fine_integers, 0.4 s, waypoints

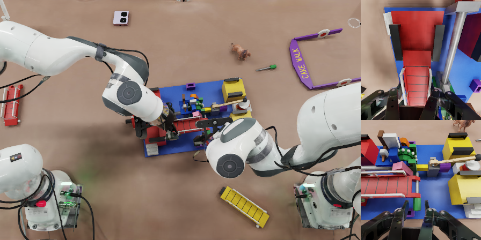R 196 -90 92, 50 6 -86, 14 -99 2, 36. L 225 36 104, 4 -36 -93, 99 15 -1, 52. Camera -94 15 1027, 35 1 -94, 1 -100 -1
19580,-8954,9227,-30045,-2226,-8155,3633,22536,3584,10397,18527,21592,-3648,5195

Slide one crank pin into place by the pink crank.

19696,-8881,9135,-30026,-2115,-8076,3622,22536,3584,10397,18517,21605,-3646,1224
